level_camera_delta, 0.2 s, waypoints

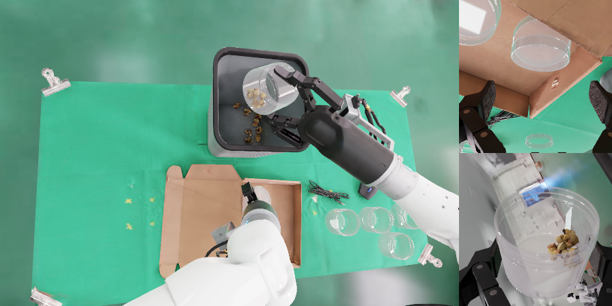R 161 454 202, -81 9 58, -17 91 -38, 80. L 241 743 -2, 30 94 17, -50 1 87, 92. Camera 850, 21 96 18, 98 -21 0

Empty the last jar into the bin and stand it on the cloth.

R501498501472503521482 L473474498500507502506
